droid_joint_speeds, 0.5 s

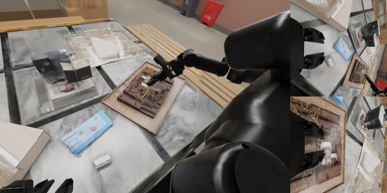R joints -43 -43 49 -96 -72 54 -21, 551 -163 99, 54 26 -80, 44 -90 0, 48. L joints 79 48 56 -116 41 12 -41, 244 490 152, 57 -35 -74, -53 -85 0, 40. Camera 59 337 732, 46 -46 -75, -58 -80 13

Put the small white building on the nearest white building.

[0.00, 0.08, 0.07, 0.15, 0.13, -0.10, 0.10, 0.41, 0.00, 0.00, 0.00, 0.00, 0.00, 0.00, 0.00, 0.51]
